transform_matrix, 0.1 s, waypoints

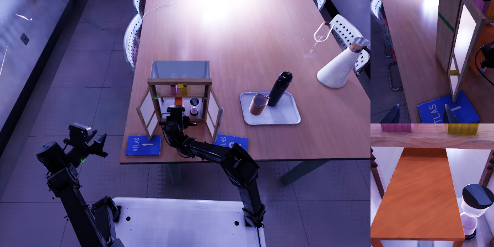R 438 25 149, 97 0 -25, 0 -100 0, 36. L 240 307 293, 89 -30 -35, -32 -95 -1, 38. Camera -100 -38 962, 51 3 -86, 3 -100 -2
right matrix: 0.246 0.001 0.969 0.438 0.002 -1.000 0.001 0.025 0.969 0.001 -0.246 0.149; gripper: 0.036
left matrix: 0.325 -0.318 0.891 0.240 -0.118 -0.948 -0.296 0.307 0.938 -0.009 -0.345 0.293; gripper: 0.038

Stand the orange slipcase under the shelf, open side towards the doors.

right matrix: 0.246 0.007 0.969 0.447 0.005 -1.000 0.006 0.025 0.969 0.004 -0.246 0.149; gripper: 0.000
left matrix: 0.322 -0.315 0.893 0.240 -0.115 -0.949 -0.293 0.308 0.940 -0.008 -0.342 0.293; gripper: 0.039
